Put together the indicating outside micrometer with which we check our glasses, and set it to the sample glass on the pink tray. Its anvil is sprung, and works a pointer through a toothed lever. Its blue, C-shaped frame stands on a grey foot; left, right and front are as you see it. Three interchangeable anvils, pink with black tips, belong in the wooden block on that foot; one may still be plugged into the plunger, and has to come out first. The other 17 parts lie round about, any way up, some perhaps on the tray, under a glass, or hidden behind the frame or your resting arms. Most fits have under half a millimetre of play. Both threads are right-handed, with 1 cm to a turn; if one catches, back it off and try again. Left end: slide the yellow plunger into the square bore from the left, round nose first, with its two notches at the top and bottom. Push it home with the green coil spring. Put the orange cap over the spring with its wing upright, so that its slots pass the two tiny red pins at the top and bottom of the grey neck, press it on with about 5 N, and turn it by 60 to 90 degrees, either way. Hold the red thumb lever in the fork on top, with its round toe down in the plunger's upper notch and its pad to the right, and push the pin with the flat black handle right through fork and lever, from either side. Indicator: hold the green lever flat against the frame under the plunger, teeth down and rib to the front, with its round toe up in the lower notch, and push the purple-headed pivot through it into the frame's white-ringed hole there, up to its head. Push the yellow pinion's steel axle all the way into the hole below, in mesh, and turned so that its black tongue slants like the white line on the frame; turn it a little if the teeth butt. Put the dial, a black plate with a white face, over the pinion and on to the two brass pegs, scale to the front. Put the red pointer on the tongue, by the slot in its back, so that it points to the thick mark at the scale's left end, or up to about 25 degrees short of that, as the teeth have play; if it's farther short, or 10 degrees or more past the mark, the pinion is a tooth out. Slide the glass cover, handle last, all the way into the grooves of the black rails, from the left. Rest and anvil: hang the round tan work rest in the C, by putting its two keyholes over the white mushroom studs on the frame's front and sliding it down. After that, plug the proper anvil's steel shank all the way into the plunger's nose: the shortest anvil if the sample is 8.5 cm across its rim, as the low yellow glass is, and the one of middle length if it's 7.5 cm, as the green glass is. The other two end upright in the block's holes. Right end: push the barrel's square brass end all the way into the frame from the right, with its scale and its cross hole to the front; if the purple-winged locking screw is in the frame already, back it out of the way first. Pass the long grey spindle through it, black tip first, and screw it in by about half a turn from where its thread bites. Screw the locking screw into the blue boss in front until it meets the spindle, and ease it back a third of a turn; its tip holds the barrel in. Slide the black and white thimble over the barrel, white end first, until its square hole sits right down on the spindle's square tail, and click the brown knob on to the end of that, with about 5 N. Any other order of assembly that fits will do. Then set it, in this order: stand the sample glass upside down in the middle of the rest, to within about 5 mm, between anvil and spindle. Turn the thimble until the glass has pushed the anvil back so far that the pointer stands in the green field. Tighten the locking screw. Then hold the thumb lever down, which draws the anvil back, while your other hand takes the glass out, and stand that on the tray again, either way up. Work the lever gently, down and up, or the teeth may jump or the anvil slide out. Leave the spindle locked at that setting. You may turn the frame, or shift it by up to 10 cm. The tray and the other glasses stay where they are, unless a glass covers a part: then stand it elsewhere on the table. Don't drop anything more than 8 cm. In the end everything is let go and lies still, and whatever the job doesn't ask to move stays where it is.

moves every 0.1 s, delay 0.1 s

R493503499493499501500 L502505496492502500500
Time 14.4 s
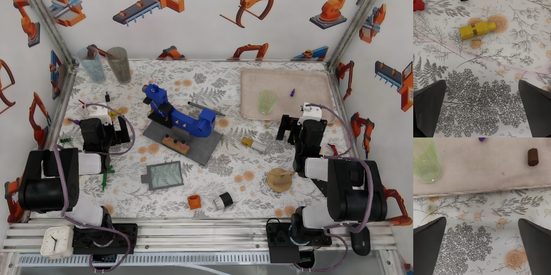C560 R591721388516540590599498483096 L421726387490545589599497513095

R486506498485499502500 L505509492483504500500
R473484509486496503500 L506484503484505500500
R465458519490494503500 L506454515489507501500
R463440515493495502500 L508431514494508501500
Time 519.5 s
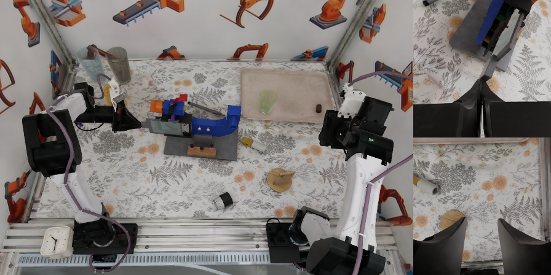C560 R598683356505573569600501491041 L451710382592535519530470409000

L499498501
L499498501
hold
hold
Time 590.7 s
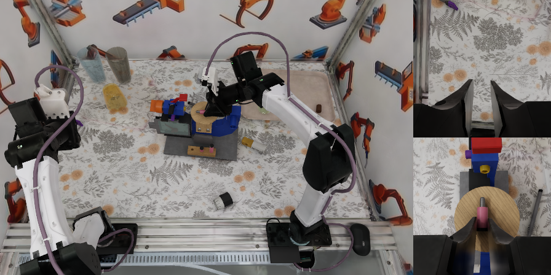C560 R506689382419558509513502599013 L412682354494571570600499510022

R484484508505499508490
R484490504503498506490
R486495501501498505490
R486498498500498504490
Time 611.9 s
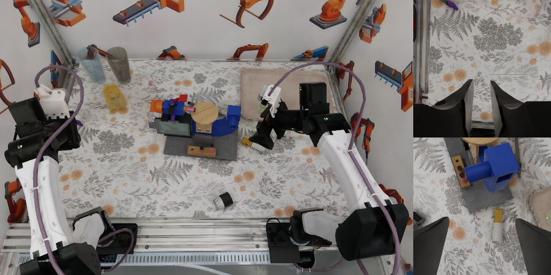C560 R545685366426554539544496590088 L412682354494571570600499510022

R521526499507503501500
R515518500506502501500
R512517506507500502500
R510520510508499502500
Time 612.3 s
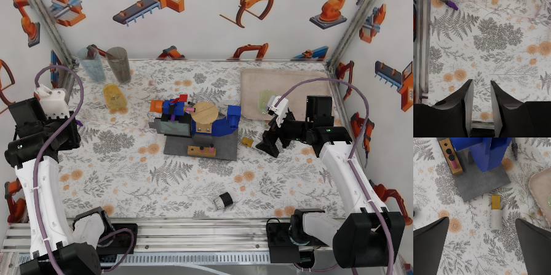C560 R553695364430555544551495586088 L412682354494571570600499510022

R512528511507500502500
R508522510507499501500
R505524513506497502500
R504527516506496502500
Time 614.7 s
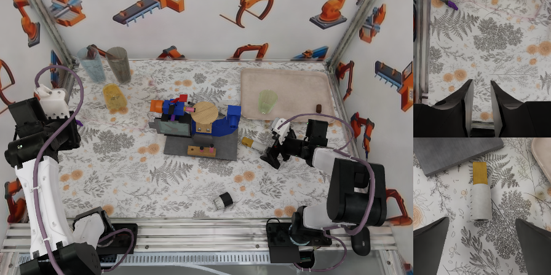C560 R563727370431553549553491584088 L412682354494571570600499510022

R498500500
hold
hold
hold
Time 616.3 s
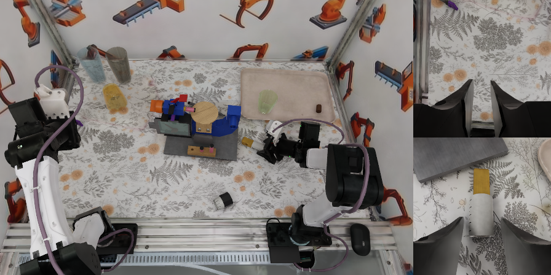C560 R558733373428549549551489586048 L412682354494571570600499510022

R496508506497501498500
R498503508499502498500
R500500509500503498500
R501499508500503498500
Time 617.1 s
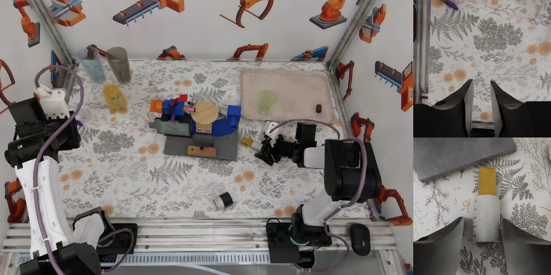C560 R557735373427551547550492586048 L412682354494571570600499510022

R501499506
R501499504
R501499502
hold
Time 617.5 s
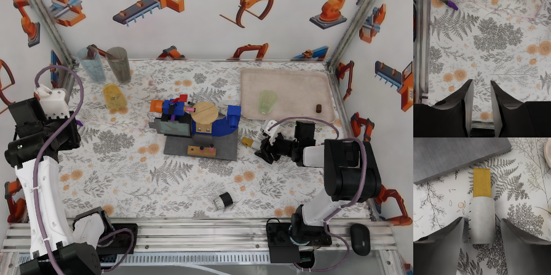C560 R557735374429552548552491585048 L412682354494571570600499510022

hold
R499500499500499501460
R499500499500499501460
R499500499500499501468
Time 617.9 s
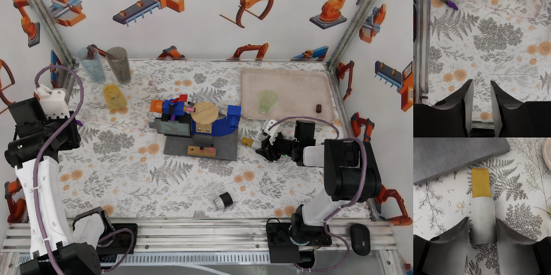C560 R557735374430552548552491585033 L412682354494571570600499510022

R499500499500499500469
R499500499500499500469
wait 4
R499498494496499501490
R499495489493500501490
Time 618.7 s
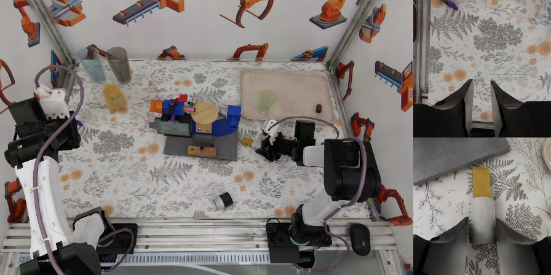C560 R557735375430552548552491585032 L412682354494571570600499510022

R498486485492496500490
R498478482491492499490
R498466489493487499490
R498456496496484499490
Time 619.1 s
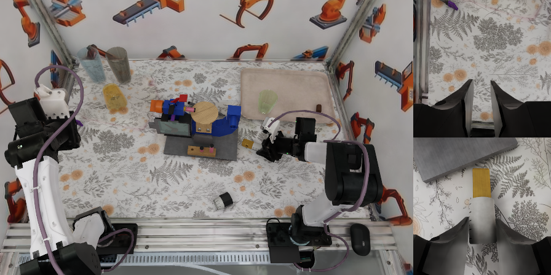C560 R557733372429557541549498587032 L412682354494571570600499510022

R498447496497481502490
R498443492497481504490
R498437491496481505490
R496434491496482506490
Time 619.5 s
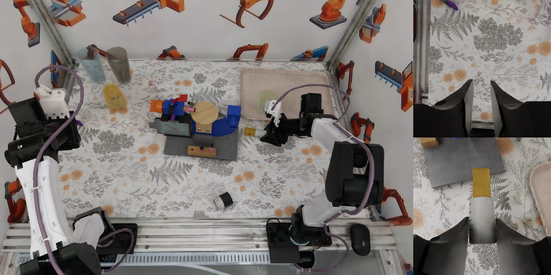C560 R558715378425559530534495594032 L412682354494571570600499510022

R489432489495481508490
R482430486495480510490
R484452481493485509490
R487475477492491508490
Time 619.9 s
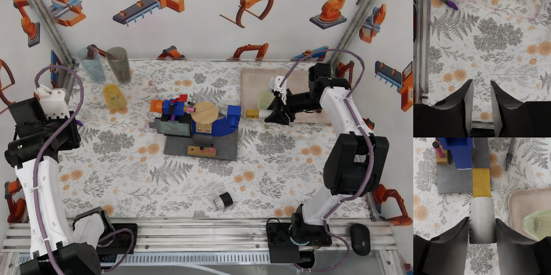C560 R557693384420557519518491598032 L412682354494571570600499510022

R490493474491495507490
R491497480492497506490
R492496486495498506490
R492496489496498506490
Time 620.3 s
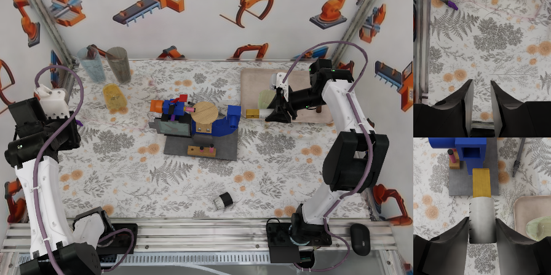C560 R556690380418556513513496599032 L412682354494571570600499510022

R493497491497498505490
R495498494498499503490
R497500496
R499501498
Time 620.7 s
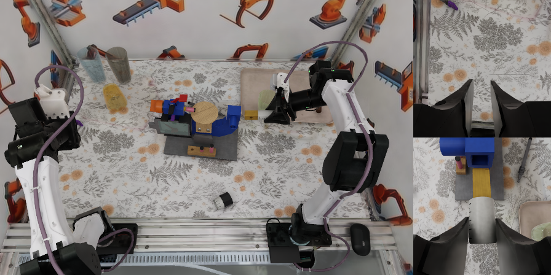C560 R554689378416553510512499599032 L412682354494571570600499510022

R500502498
R501502499
R501501499
hold
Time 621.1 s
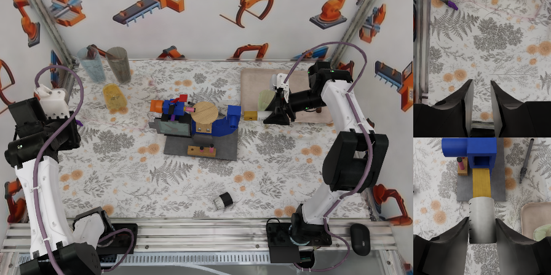C560 R554690378415552510511500599032 L412682354494571570600499510022

hold
R498497502501501504490
R496494504503501508490
R496495504503502509490
R497496506503503508490
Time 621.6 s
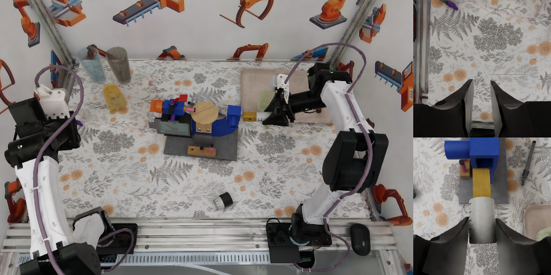C560 R553690377413549509511502599032 L412682354494571570600499510022

R497497505503502505490
R497496505504502503490
R499494506504502501490
R500493506504502501490
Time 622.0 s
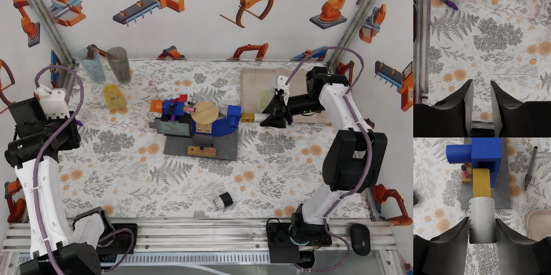C560 R551692376411545509512504599032 L412682354494571570600499510022

R501491506505502500490
R501491505505502500490
R501491505505502500490
R501491504505501500490
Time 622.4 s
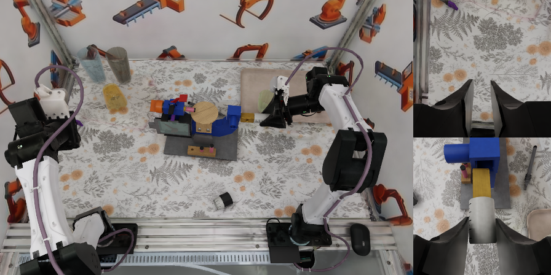C560 R551692377411545509513504599032 L412682354494571570600499510022

R501492504504501500490
R501494503
R501496503
R501497502
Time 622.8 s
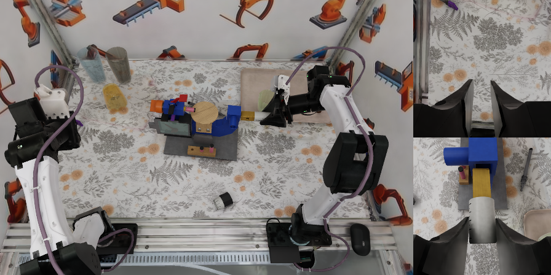C560 R551690377411545511513501599032 L412682354494571570600499510022

R500498502
R500498501
R500498501
R501498501
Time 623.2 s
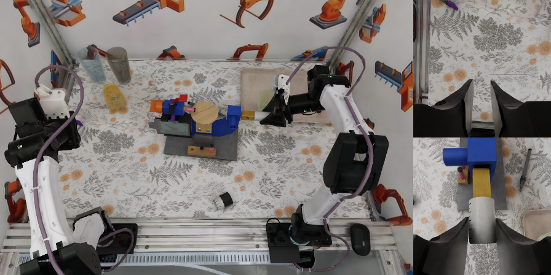C560 R551690378411545512513501599032 L412682354494571570600499510022

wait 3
R499498501
R499498502
R498498503
R498499503
R497500502
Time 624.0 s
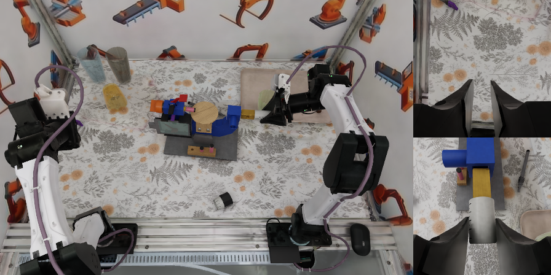C560 R551689378411545512514500599032 L412682354494571570600499510022

R496501502
R494501502
R493501502
R492502500
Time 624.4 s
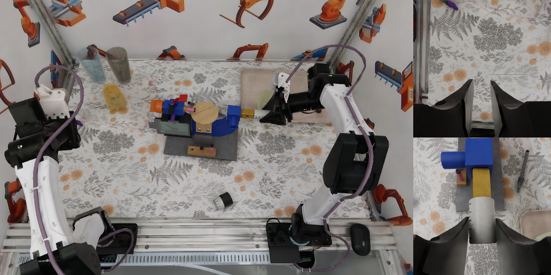C560 R551689379411545512514501599032 L412682354494571570600499510022

R491502499
R491502499
R491503499
R491503499
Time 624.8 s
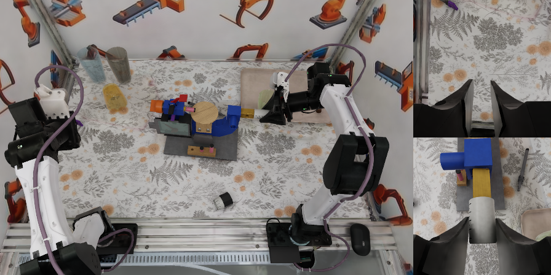C560 R551689379412546513516501599032 L412682354494571570600499510022

R491503499
R491503499501498502490
R491503499501498502490
R491503499501498502490
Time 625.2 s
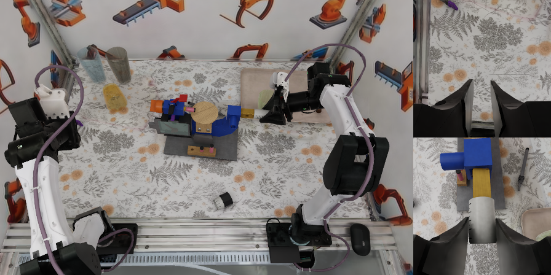C560 R551689378412546514516502599032 L412682354494571570600499510022

R492503499501497502490
R492503499500497502490
R492503499500497502490
R492503499500497502490
R492503499500497502490
R492503499500497502490
R493503497500497502490
R494503496500496502490
R497503496500496502490
R500503495500496502490
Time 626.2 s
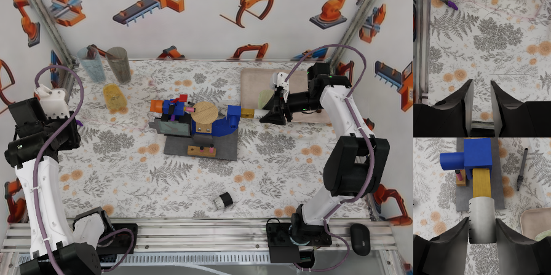C560 R551688379412546514516500599032 L412682354494571570600499510022

R503503495499497502490
R505503495498497502490
R508503493496498502490
R512504493495499502490
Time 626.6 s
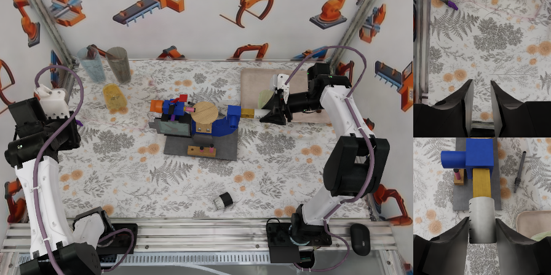C560 R551688378412546513513495599032 L412682354494571570600499510022

R512505496494500502490
R514507499494502501490
R512508502494503500490
R509508502494503500490
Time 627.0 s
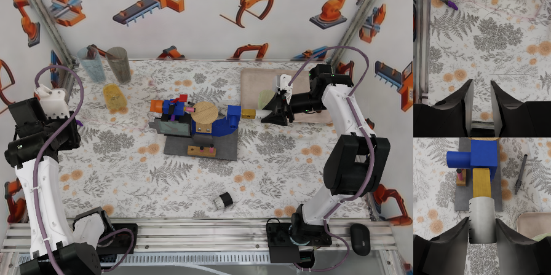C560 R552687378411544513511495599032 L412682354494571570600499510022

R506508502494503500490
R504508502494503500490
R502508503494502500490
R502508502494502500490
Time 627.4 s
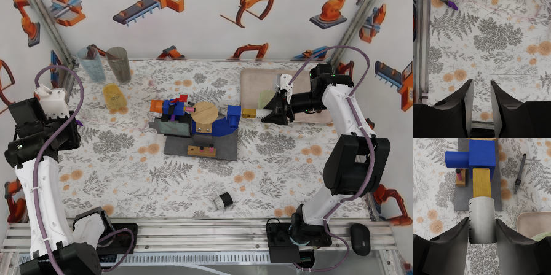C560 R552687378411544513512495599032 L412682354494571570600499510022

R500508501495502500490
R499508501495502499490
R498509501495502499490
R498509499495502499490
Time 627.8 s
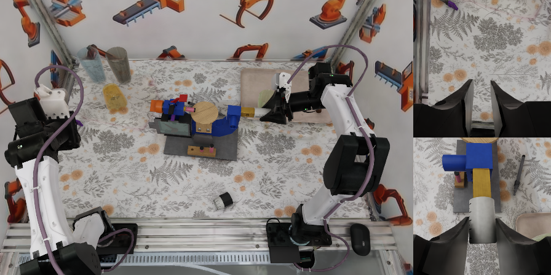C560 R551687379411543513513496599032 L412682354494571570600499510022

R496509498495501499490
R493509496497499499490
R494508496497499499490
R494508497
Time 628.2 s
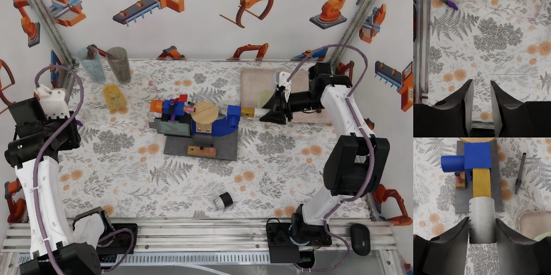C560 R551687379411543514515499599032 L412682354494571570600499510022

R494508497498498499490
R494508497498498499490
R494508497498498499490
R494508497498498499490
R494508497
R494508497
R494508497
R494508497
R494508497
R494508497
R494508497
R495508495498497499490
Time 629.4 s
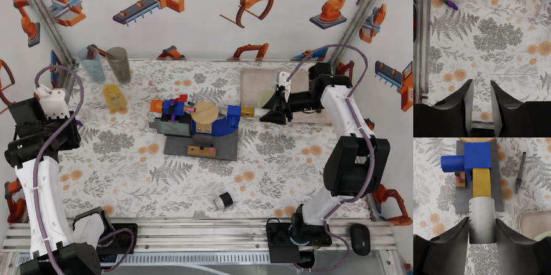C560 R551687379411544514516500599032 L412682354494571570600499510022

R497507493498496499490
R500506493498496499490
R504506494498497499490
R506507495497498500490
R509509495496499500490
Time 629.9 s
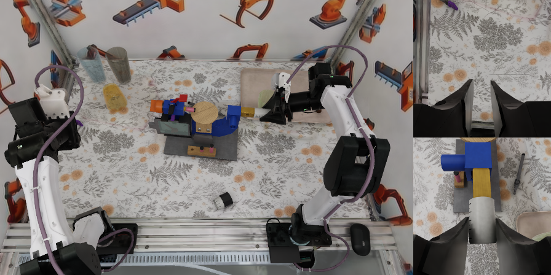C560 R551687379411544514514496599032 L412682354494571570600499510022

R509509495495499500490
R509510495494500500490
R509510496493501500490
R508510498493502500490
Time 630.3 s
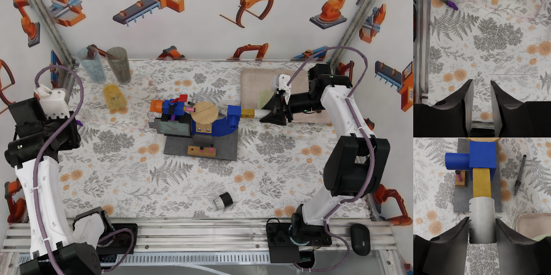C560 R551688378411544513512494599032 L412682354494571570600499510022

R507510500493502500490
R506510500493502500490
R504510500493502500490
R502510500494502500490
R501510499494502500490
R501510499494502500490
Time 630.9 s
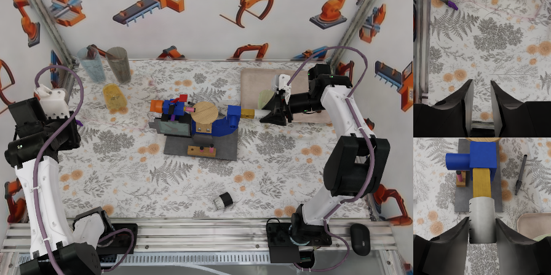C560 R551688378411544513512496599032 L412682354494571570600499510022

R502510499495501500490
R502510498495501500490
R502510498495501500490
R502510498495501500490
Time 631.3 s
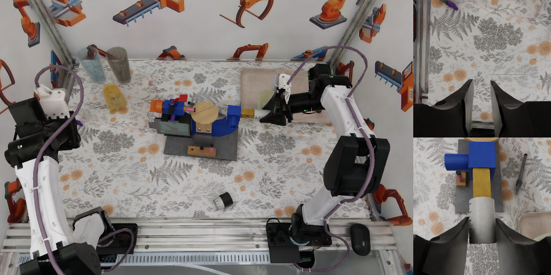C560 R551688378411544513513497599032 L412682354494571570600499510022

R502510498496500499490
R501509498496500499490
R502509498496500499490
R502508499497500499490
R501508499497500499490
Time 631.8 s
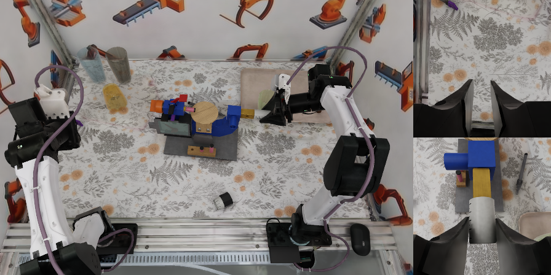C560 R551688378411544513513498599032 L412682354494571570600499510022

R501506499
R501502499
hold
hold
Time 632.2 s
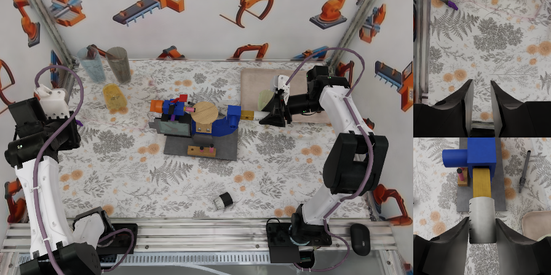C560 R551690378411544512513500599032 L412682354494571570600499510022

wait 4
R501499500
R500499501
R499499501
R498498501
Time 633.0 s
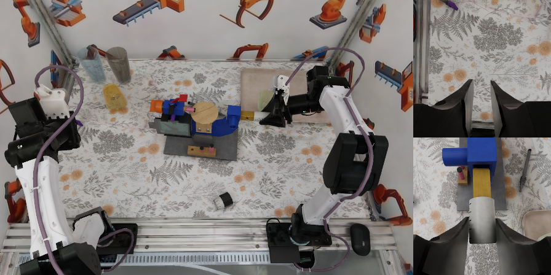C560 R551691378411545512513501599032 L412682354494571570600499510022

R498498502
R498498502
R496498502
R495498501
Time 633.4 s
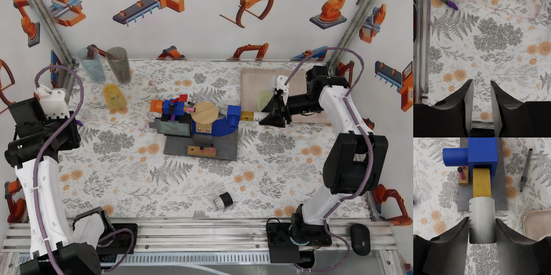C560 R551691377411545511513501599032 L412682354494571570600499510022

R495498502
R496497502
R496497501
R496496501503500502490
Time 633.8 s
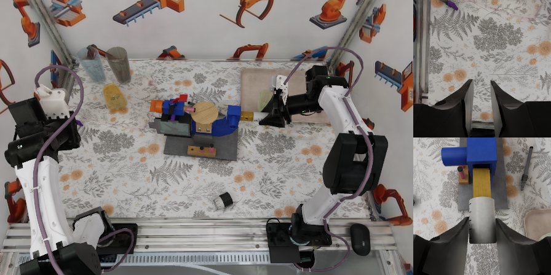C560 R551691378412546511514502599032 L412682354494571570600499510022

R496496501503500502490
R496496501503499502490
R496496500503499502490
R496496500
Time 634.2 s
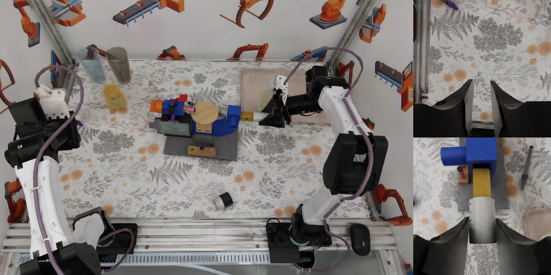C560 R551691378412546512515502599032 L412682354494571570600499510022

R496496500
R496496500
R496496500
R496496500
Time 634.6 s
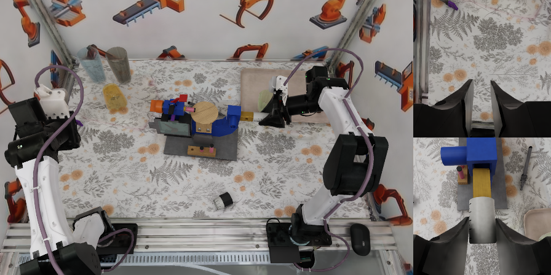C560 R550691378412546513515501599032 L412682354494571570600499510022

R496496500
R497496500
R497496500
R496495500
R496494500
R496493500
R496493500
R496492500502499501490
R496491500
R496491500
R496492500
R496493501
R496493501
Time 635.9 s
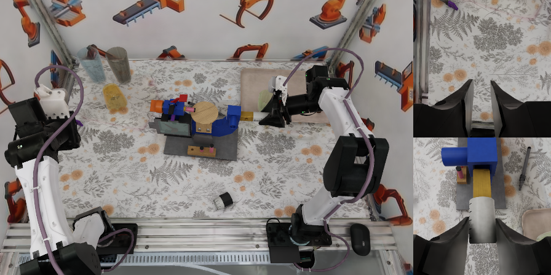C560 R550691378412547513514499599032 L412682354494571570600499510022

R497493500
R497493500
R496493500
R496493500
R496493500
R497493501
R496493500
R496493500
R496493500
R497493500
R497492500
R496492500
R496491500
R497490500
R497489501
R496489501
R497489502
R497489502
R497489502
R497489502
R496489502
R497489502
R497489502
R497489502
R497489502
R497489502
R497489502
R496489502
R497490501
R498491500502499502490
R500492500502499502490
R502493500502499502490
R504494499501499502490
R506495498
R509495498
R511495499499500503490
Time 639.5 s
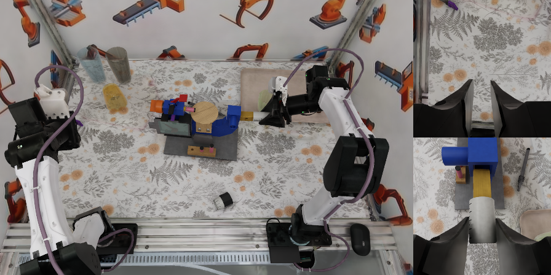C560 R550691378412546513513497599032 L412682354494571570600499510022

R513495498497501503490
R512496498496502502490
R511499498494502502490
R511501498494503501490
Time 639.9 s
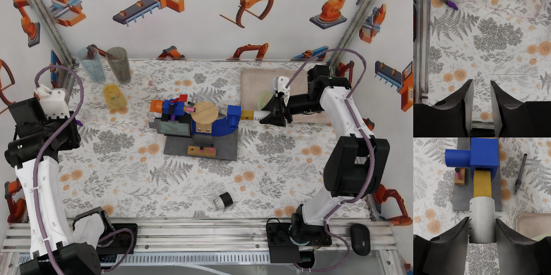C560 R551689378411544513511493599032 L412682354494571570600499510022

R511501498493503501490
R511502499493503501490
R511502499493503501490
R510503499494503500490
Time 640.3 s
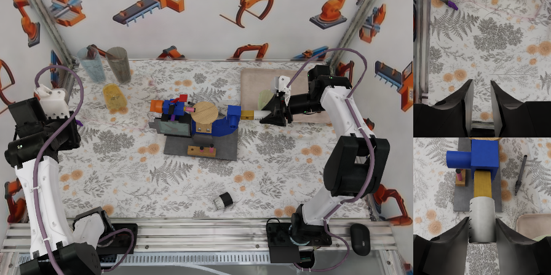C560 R551688378411543512511494599032 L412682354494571570600499510022

R509505499496502498490
R506505500498501497490
R504504501
R504504501
